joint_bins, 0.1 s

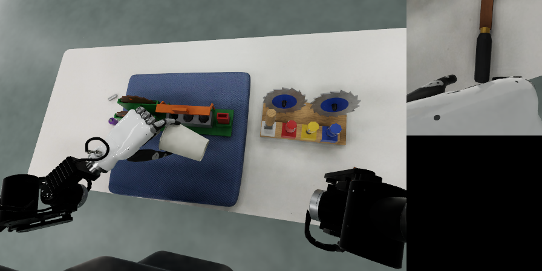R joints 100 -23 -66 111 85 -44 -5, 219 -344 57, 34 14 -93, -39 -88 -28, 47, tips -36 110 224, -29 173 204, -40 120 159, -60 125 150, -80 130 142. L joints -39 52 -14 -125 115 20 27, 338 59 233, 14 -79 -60, 77 -30 57, 68, tips 35 99 227, 28 184 205, 41 123 159, 61 128 151, 82 135 145. Camera 228 -136 745, 22 23 -95, 14 -97 -20

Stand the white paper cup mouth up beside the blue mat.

128 137 122 125 139 134 130 117 128 128 128 128 128 128 128 128 128 128 128 128 128 128 128 128 128 128 128 128 128 128 182 128 128 128 128 128 128 128 128 128 128 128 128 128 128 128
